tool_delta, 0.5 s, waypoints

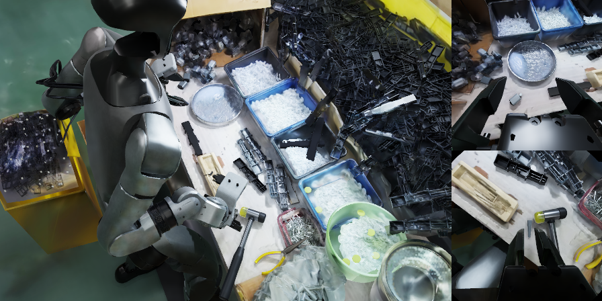R 11 950 457, 25 87 43, 86 1 -51, 16. L -117 916 802, 79 59 14, 18 -1 -98, 82. Camera 995, 0 83 55, 100 0 0

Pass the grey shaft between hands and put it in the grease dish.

R480501529499500503499
